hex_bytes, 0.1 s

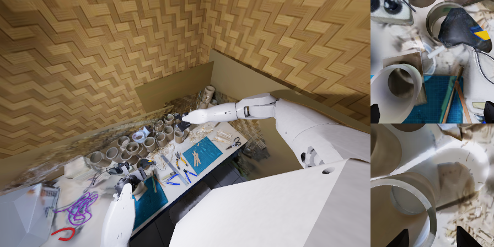R -24 781 488, -17 96 20, 77 0 64, 40. L -312 716 95, -24 91 34, 81 0 58, 89. Base. Head -35 56. Camera 944, 0 82 57, 100 0 0

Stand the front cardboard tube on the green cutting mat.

7F47F28578008008008E0800800800800800800035800800800800800
